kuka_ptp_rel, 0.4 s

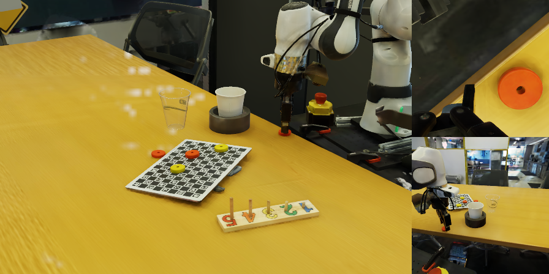R joints -20 -5 13 -171 -1 167 25, 318 -40 24, 1 -1 -100, 51 86 -1, 68. Camera 1057 1198 614, -34 -85 -40, -93 37 0

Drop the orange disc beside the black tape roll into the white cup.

PTP_REL {A1 0.08, A2 -0.17, A3 0.01, A4 -0.10, A5 0.16, A6 -0.05, A7 -0.07}
GRIP(68.1)
